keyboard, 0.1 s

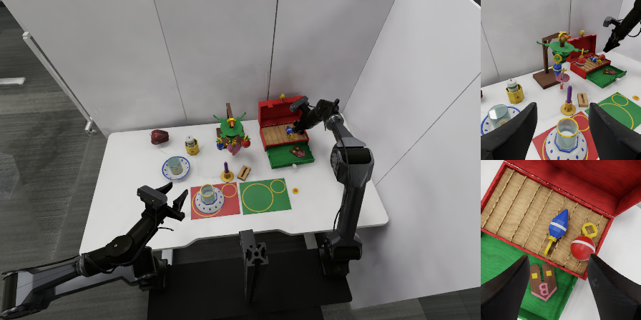R 239 841 720, -23 89 40, 79 -7 61, 57. L -204 706 355, 44 25 86, 89 0 -46, 50. Camera 975, -1 84 55, 100 1 0

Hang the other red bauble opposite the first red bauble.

R> d3 f7 w2 e2 l1 x1
